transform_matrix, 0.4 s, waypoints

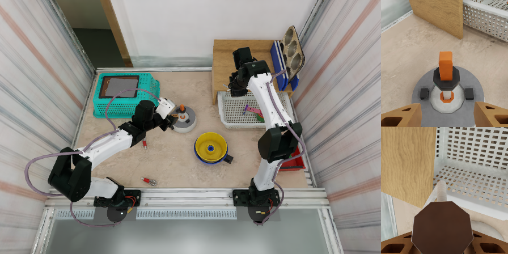R 424 -212 234, 43 6 -90, -90 -8 -43, 29. L 341 62 169, 64 -60 -48, -72 -68 -11, 38. Camera -168 -28 960, 48 1 -88, 0 -100 -1
right matrix: 0.097 -0.899 0.427 0.424 -0.995 -0.078 0.061 -0.212 -0.022 -0.430 -0.902 0.234; gripper: 0.029
left matrix: 0.260 -0.720 0.643 0.341 -0.417 -0.685 -0.598 0.062 0.871 -0.113 -0.478 0.169; gripper: 0.038

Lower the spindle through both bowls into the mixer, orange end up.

right matrix: -0.119 -0.950 0.288 0.422 -0.987 0.144 0.066 -0.239 -0.104 -0.277 -0.955 0.196; gripper: 0.000
left matrix: 0.254 -0.720 0.646 0.343 -0.411 -0.685 -0.601 0.061 0.875 -0.113 -0.470 0.173
